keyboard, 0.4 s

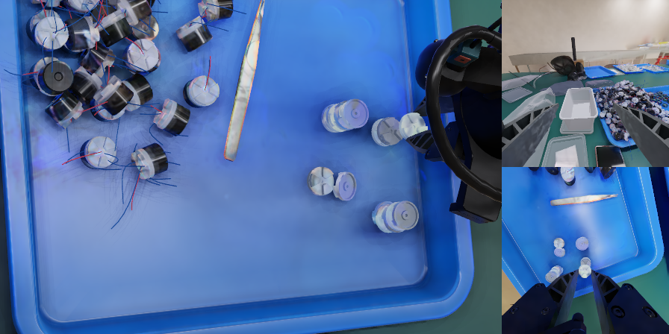R 450 674 105, 0 100 0, 31 0 95, 18. L -9 529 203, 7 26 96, 100 2 -8, 83. Camera 726, 43 90 10, 90 -43 0

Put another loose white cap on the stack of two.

R> d1 f21 k1 x13
